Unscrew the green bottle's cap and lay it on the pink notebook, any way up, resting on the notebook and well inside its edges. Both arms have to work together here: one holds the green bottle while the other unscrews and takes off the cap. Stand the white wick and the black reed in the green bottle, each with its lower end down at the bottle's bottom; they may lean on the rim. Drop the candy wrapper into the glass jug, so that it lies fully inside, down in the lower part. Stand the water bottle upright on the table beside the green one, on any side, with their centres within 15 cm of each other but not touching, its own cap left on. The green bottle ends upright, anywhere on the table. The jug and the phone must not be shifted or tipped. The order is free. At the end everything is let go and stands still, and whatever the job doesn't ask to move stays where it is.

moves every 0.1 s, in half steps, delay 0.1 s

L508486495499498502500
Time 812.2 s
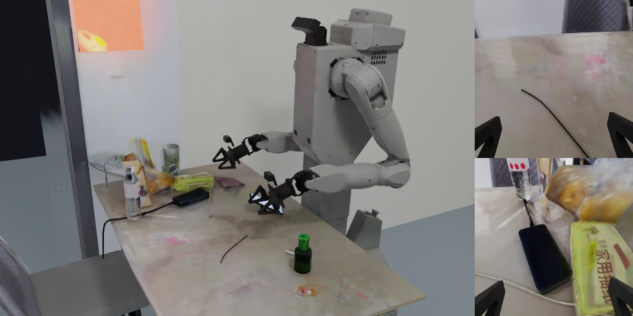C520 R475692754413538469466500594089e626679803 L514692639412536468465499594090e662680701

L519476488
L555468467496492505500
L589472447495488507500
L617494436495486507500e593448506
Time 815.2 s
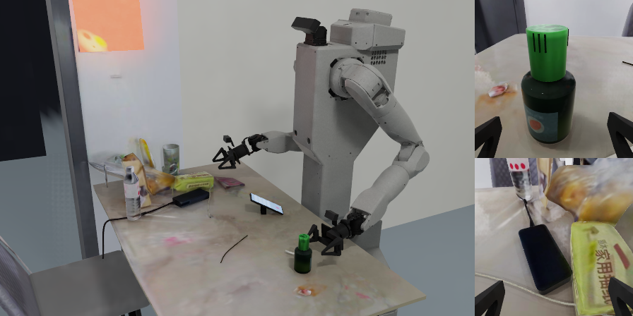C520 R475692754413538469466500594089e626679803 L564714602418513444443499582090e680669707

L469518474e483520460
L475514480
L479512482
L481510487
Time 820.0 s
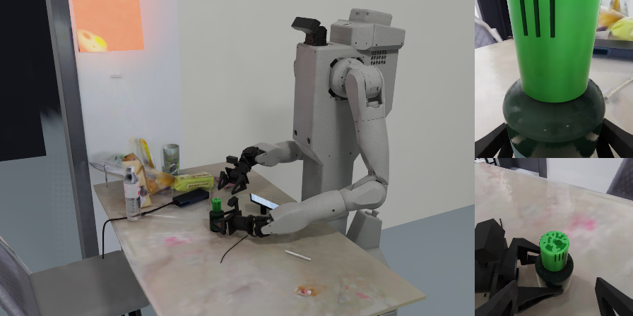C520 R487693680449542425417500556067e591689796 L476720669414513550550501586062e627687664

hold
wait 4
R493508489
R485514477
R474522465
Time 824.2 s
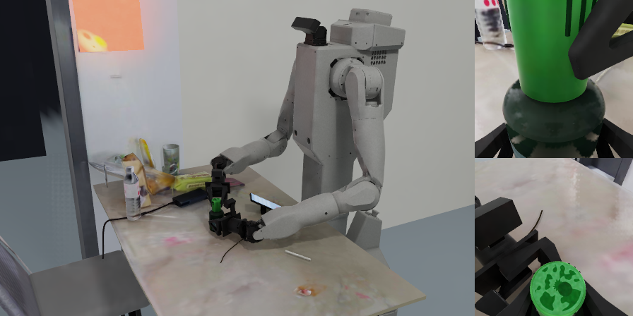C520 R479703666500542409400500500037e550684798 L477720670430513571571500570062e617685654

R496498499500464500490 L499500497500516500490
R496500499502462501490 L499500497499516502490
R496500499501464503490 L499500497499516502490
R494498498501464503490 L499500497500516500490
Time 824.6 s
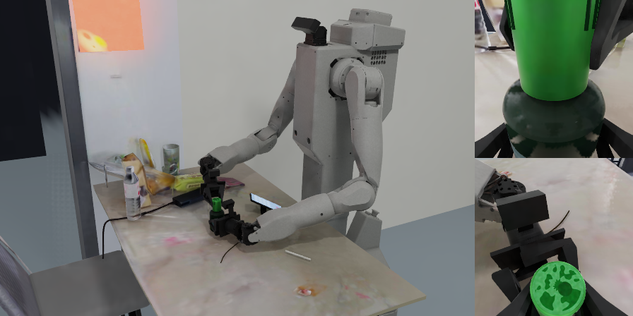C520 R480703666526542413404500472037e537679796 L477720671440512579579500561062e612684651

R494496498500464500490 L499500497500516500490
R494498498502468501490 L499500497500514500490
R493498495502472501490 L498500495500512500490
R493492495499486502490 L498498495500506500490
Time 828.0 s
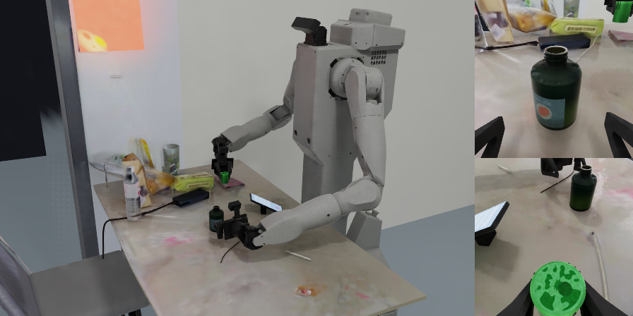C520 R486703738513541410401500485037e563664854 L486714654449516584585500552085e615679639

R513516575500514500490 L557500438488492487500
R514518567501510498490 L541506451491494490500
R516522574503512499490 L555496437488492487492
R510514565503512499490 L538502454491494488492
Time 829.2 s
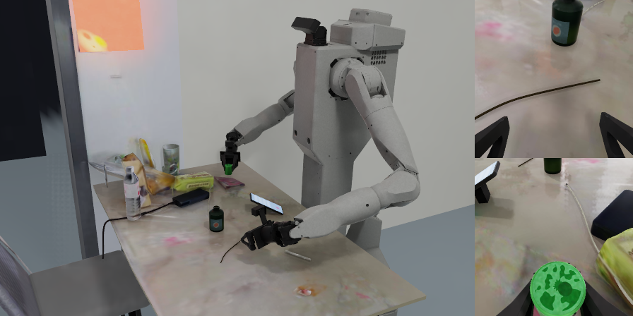C520 R489709778490542410401500510037e586647872 L511712620442546568574495567075e642665622

R507514558500512500490 L587496393478486477492
R512516538501508498490 L591498384477486475500
R507510515 L593500391477486475494
R500500506 L589498396477486477500
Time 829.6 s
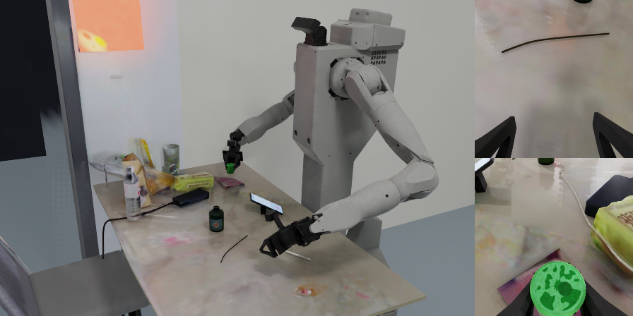C520 R491711787486542410401500516037e591645873 L526710598444563554566495575064e653654614

R497498503 L591500397479486475495
R496498501 L592502397479486475500
Re507510492 L585502401481486476495
Re510512491 L581506406481486476500
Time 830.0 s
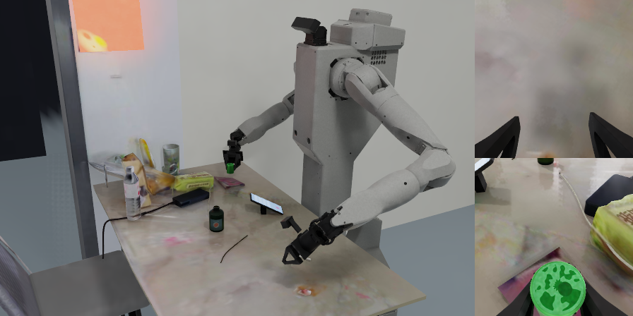C520 R491711788485542410401500516037e592645873 L543708577449578537557498582057e663642608

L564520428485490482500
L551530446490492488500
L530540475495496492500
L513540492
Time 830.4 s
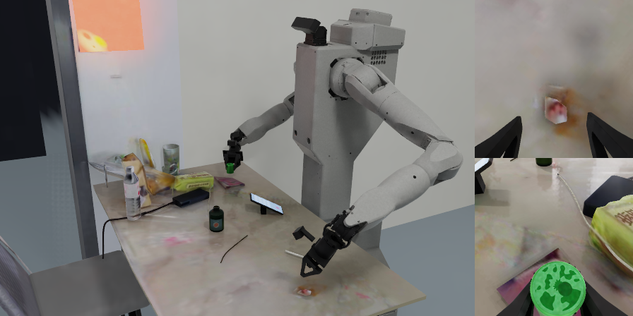C520 R491711788484541410401500517037e593646872 L553711562456586525550501586055e666636606

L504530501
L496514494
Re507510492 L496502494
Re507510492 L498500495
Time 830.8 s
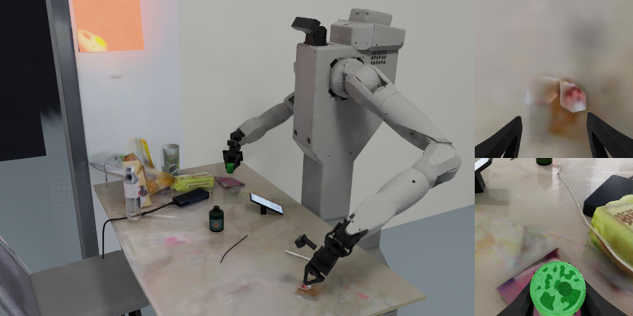C520 R491711788485542411401500517037e593647872 L555717563457587525550500586055e665638606

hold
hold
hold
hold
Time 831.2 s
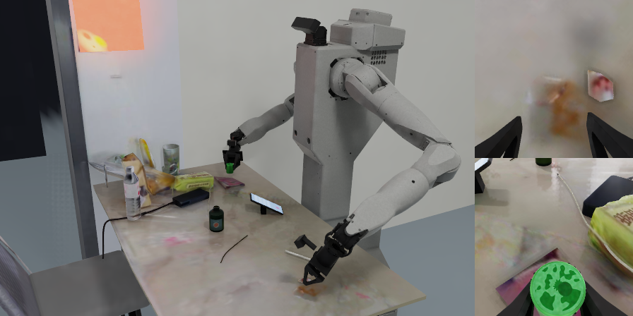C520 R491711788484542410401500517037e594648871 L555717562457587525550500586055e665638606

R498516489 L502508518
R496532475 L502516535
R495540473 L504526559
R492534480 L510536565
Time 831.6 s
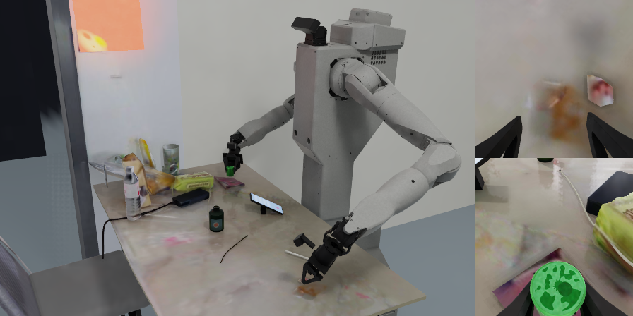C520 R491715785486542410401500516037e593650870 L554717565456587524550502586055e666639607

R490526488 L512536562
R492512493 L507520534
R492508497 L503516522
R498510499 L502518518
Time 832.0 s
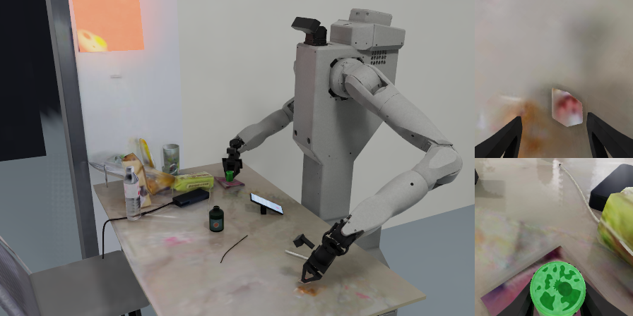C520 R490720782485542410401500517037e591653867 L556724575457587525550500586055e669641611

R497514501 L501520520
R500510500 L502516518
R500506500 L502516511
R498506499 L498514506
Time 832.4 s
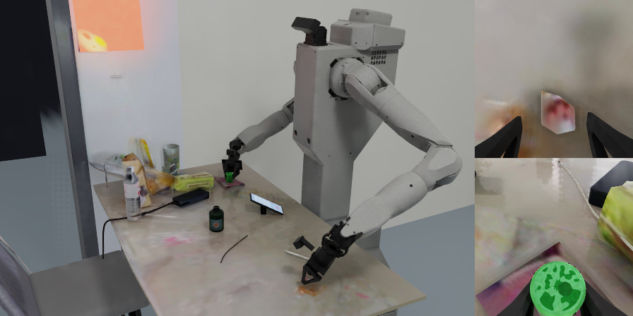C520 R490722782485542410401500517037e591654866 L556727578457587525551500586055e669642612

R498506499 L497512501
R500504500 L498508499
R501502498500500500523 L500508500
R500502500500500500523 L500510500
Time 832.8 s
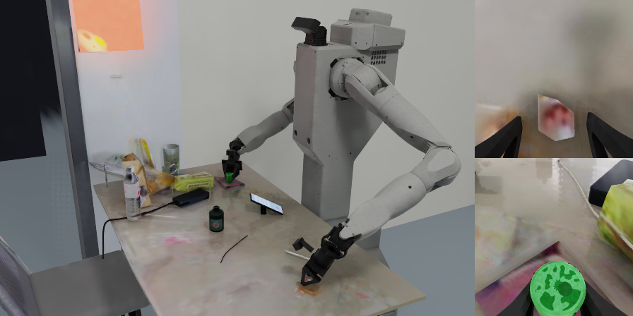C520 R490722782485542410401500517037e591655866 L556729578457587525551500586055e669644613

R500502500500500500520 L500510500
L500510500
L502510501
L504508501
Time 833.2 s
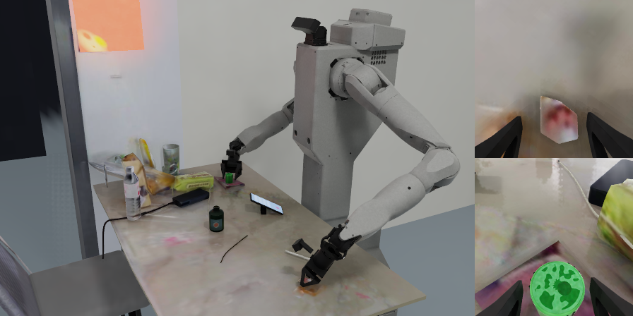C520 R490722782485542410401500517057e591655866 L555729578457587525551500586054e668644613

L505508504
L505508504
L503508503
L503508503
L503508503
L505508504
L505508504
L505508504
L503508503
L503508503
L503508503
L505506504501500498495
L505502504501500498495
L505502504503500499490
L503500503502500501490
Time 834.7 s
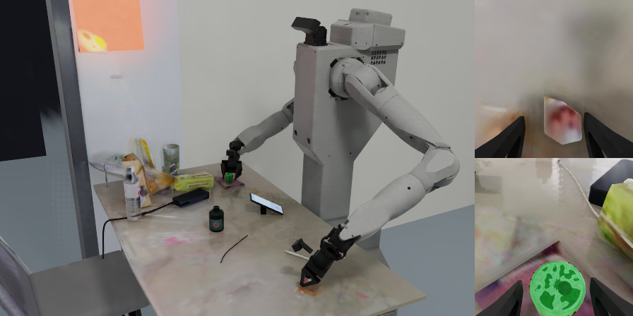C520 R490722782485542410401500517057e591655866 L555730577456587524551502586048e668644613

L502500505502500501490
L502500505503500499490
L502500505501500498490
L502500505501500498490
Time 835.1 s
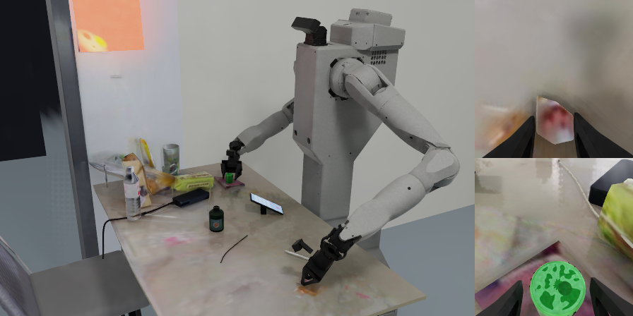C520 R490722782485542410401500517057e591655866 L555730577456586524550502586032e668644613

L503500503503500499490
L504502501501500498490
L501502503500500500490
L501500503500500500495
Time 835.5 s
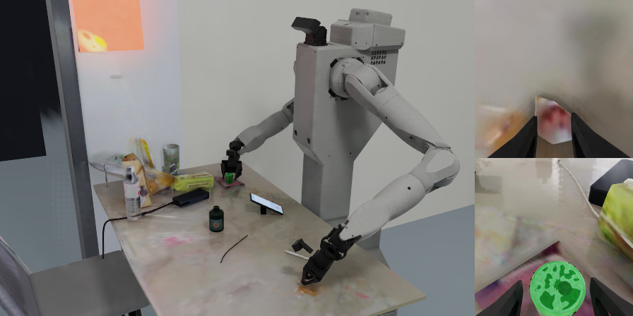C520 R490722782485542410401500517057e591655866 L555729577456587524550501586028e668644613

L502502501500500500495
L502502501500500500495
L500500500500500500505
L499480502
L499462504
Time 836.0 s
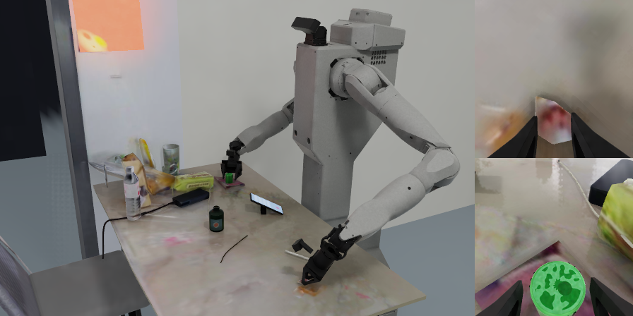C520 R490722782485542410401500517057e591655866 L556729578457587524550501586028e669644613

L478440526497506508500
L452424544492510516500
L430428575490514522500
L422442591489516526500
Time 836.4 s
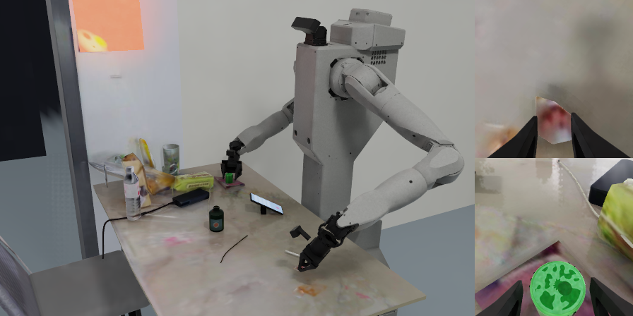C520 R490722782485542410401500517057e591655866 L551719585453585525554505584028e672642614

R500478500 L418450598488518528500
R500456500 L415450599490518528500
R498428487499500497500 L409442593489518530500
R497416473496498494500 L405436587487518531500
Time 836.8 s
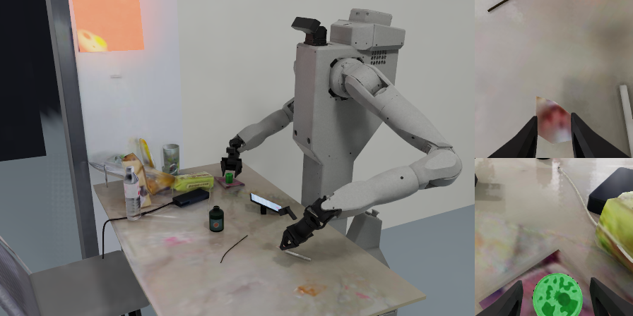C520 R489717781485542410401501517057e591654867 L537712607443578526562520576028e671646617

R491424431491496490495 L407436587487518531500
R487442402486496484495 L407438592487518531500
R478448384483496483492 L407438592487518531500
R479460422488498491495 L437454550493510521500
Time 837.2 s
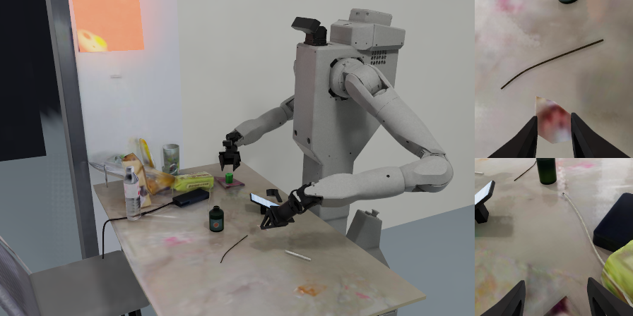C520 R488705768490538408402511515052e587654866 L521703627433569528566538565028e665652618

R476460425488498491500 L437450545492510523500
R486472446491498490500 L457466525494506517500
R483464424489496490495 L444460554493510519500
R484470443490498492495 L455464530495506515500
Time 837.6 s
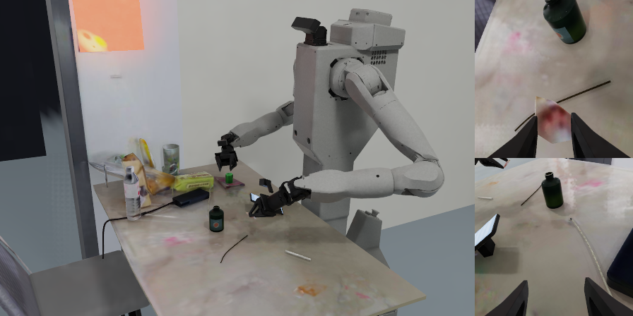C520 R485699754494532405403520512047e580661860 L512698637428562530566548558028e659657620

R481464423487498489500 L440456555493510519500
R486472444491500490500 L454460528494506517500
R484464422489498490495 L440456553493510521500
R488472445491498490495 L455462530494506517500
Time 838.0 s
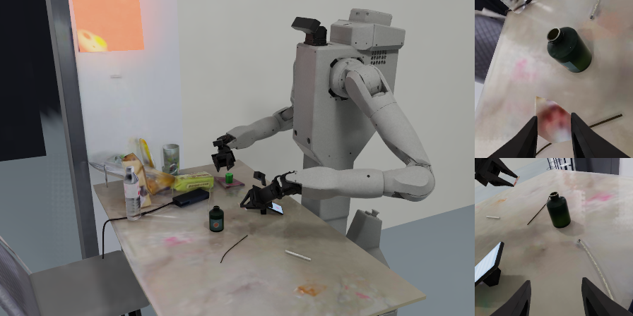C520 R483694740498526403404528509042e574668852 L503694648424557533565556552028e653661622

R480462420489498490500 L442456555493510519500
R472452394485498484495 L424444570490514526500
R471446368482496481495 L411438593489518530500
R470436366480496480492e452552380 L407430586490514533500
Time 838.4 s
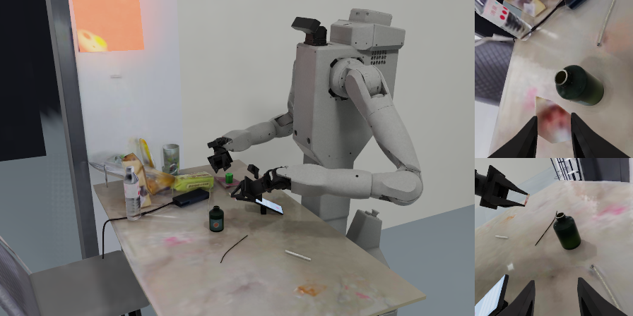C520 R480688723503518402408539505035e567674840 L493689662422550537562566542028e644667625

R468438376480498480495e458544381 L415436578491514531500
R475452398483498483495 L430450560494512523500
R481464417487498489500 L441456547493508519500
R487474447492500493500 L459464526495504515500
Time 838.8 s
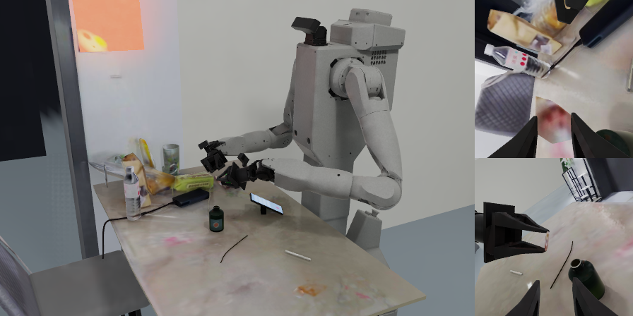C520 R476678700507506400413550497027e560682819 L480680679419539543554578532028e630674630

R490486469496500494500 L471474515498504512500
R496492488 L484482498498500506500
R497500497 L490492492
L494490494
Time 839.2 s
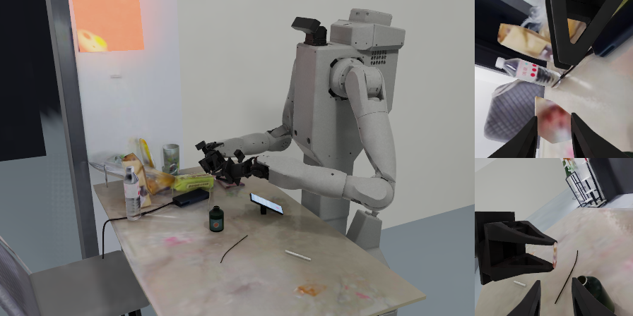C520 R474676694507503400415553496027e557683813 L476677683418535544551581530028e625675632

L494490494
L495492492
L495492492
L496492494
L497494497
L497496497
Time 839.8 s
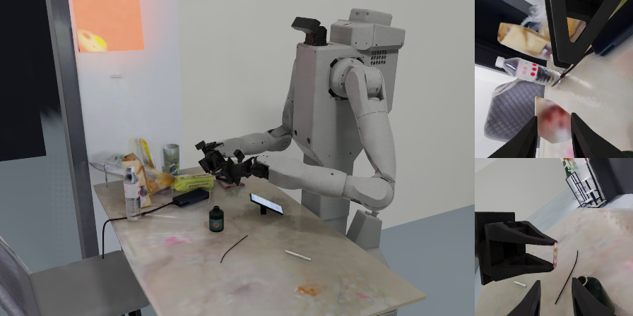C520 R474676694507503400415553495027e557683813 L475677683417535544550581530028e624675632

hold
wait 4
R501500485
R502500471
R501500462
